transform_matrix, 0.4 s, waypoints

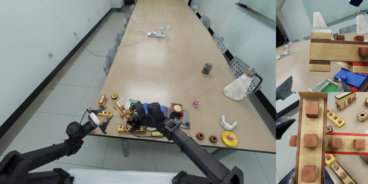R 272 -32 216, 34 77 -54, 76 -56 -32, 31. L 309 95 231, 64 -74 18, -64 -65 -41, 54. Camera -64 -69 820, 67 0 -74, 2 -100 2
right matrix: 0.551 0.762 0.339 0.272 0.305 -0.562 0.769 -0.032 0.777 -0.321 -0.542 0.216; gripper: 0.031
left matrix: -0.424 -0.639 0.642 0.309 -0.149 -0.650 -0.745 0.095 0.893 -0.411 0.181 0.231; gripper: 0.054

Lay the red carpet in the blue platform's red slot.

right gripper: 0.000
left matrix: -0.243 -0.679 0.693 0.320 -0.175 -0.672 -0.720 0.119 0.954 -0.296 0.045 0.261; gripper: 0.056
